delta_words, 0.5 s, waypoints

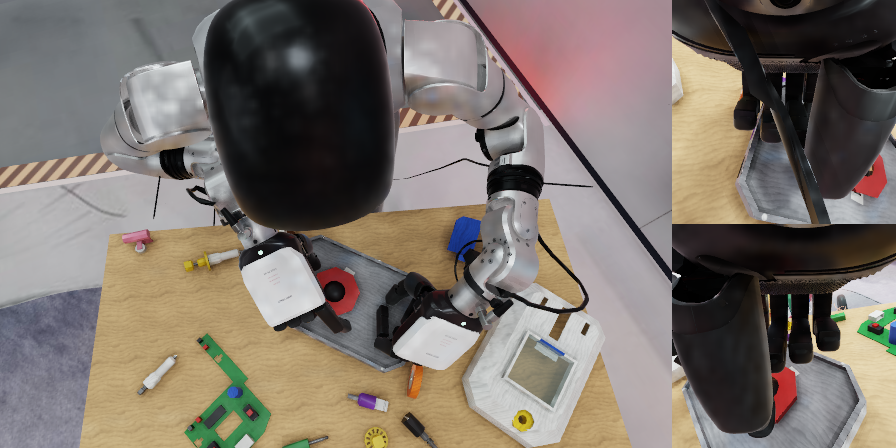R -11 629 157, 42 89 21, 40 2 -91, 91, tips 10 59 194, -9 209 192, -14 78 131, -32 80 122, -51 87 115. L 83 655 139, -55 56 62, 50 -38 78, 4, tips -58 -107 197, -68 -151 184, -50 -79 119, -66 -79 108, -83 -84 96. Camera 895, 0 92 40, 100 0 0

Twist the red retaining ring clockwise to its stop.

R right 19 up 20 near 4 tipnear 6 ccw 23 tipright 1 close 1t500501500r500500500 L right 4 down 6 away 10 tipaway 2 tipright 1 open 1t500501500i500500500l500500500
